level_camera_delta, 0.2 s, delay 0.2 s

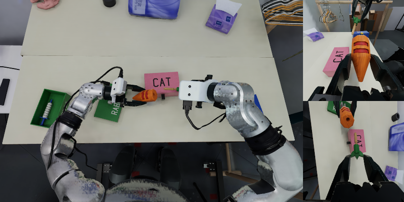R 131 491 177, -39 85 35, 6 -36 93, 30. L -10 554 173, 98 19 -5, -4 -3 -100, 40. Camera 691, 3 96 27, 100 -3 0

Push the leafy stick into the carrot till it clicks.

R484481493500480490470 L500500500500500500460
